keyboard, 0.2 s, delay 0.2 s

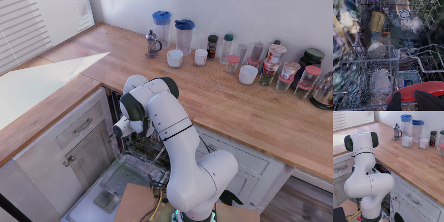R -102 1043 1016, 44 43 79, -87 -1 49, 28. Camera 871, 0 71 71, 100 0 0

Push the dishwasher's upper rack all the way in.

> a1 s1
